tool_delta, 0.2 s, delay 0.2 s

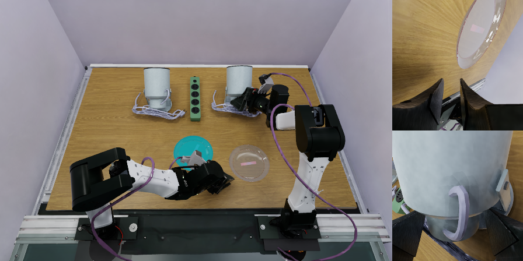R 196 791 645, -60 28 75, 76 50 42, 80. L 125 814 298, 58 65 49, 49 -76 43, 22. Camera 854, 1 85 53, 100 -1 0

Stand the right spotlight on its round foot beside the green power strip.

R505500493500500500502 L503500529500500501499
